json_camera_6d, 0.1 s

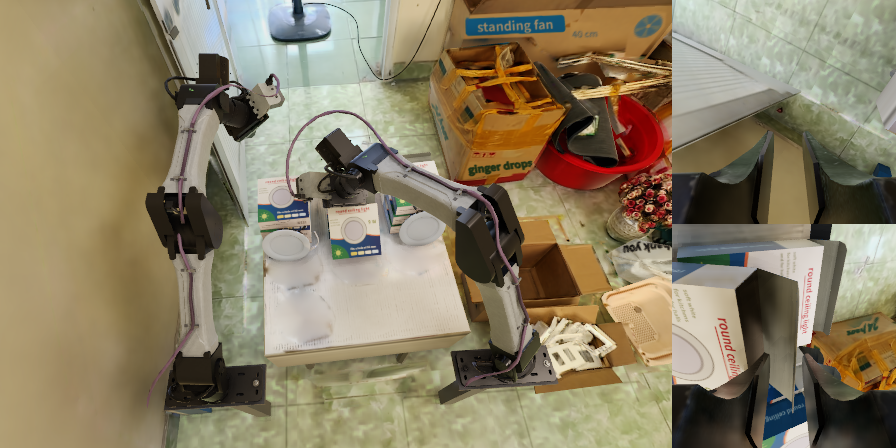R 37 -72 946, -23 14 96, -10 -99 12, 27. L -219 -241 974, 36 -9 93, 48 87 -10, 23. Camera 896, -2 -51 -86
{"right": {"position": [0.037, -0.072, 0.946], "rotation": [-0.967, 0.072, -0.244, -0.103, -0.988, 0.118], "gripper": 0.027}, "left": {"position": [-0.219, -0.241, 0.974], "rotation": [0.803, -0.481, -0.352, 0.478, 0.872, -0.101], "gripper": 0.023}}

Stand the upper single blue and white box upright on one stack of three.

{"right": {"position": [0.037, -0.078, 0.936], "rotation": [-0.963, 0.069, -0.259, -0.096, -0.991, 0.094], "gripper": 0.028}, "left": {"position": [-0.219, -0.241, 0.974], "rotation": [0.803, -0.481, -0.352, 0.478, 0.872, -0.101], "gripper": 0.023}}
